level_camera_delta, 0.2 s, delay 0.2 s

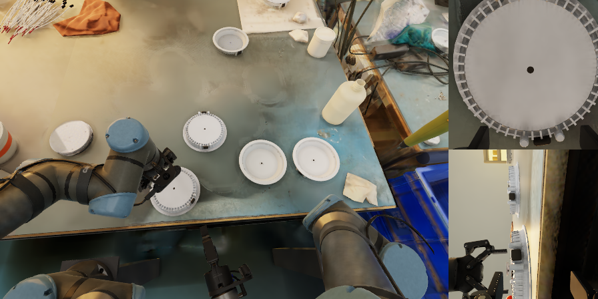R -30 724 50, -34 11 93, 3 99 -10, 68. L -181 693 214, 0 100 1, -65 0 -76, 87. Camera 731, 4 91 42, 100 -5 0

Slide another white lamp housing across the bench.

R500500500500500500499 L494512509500502500499
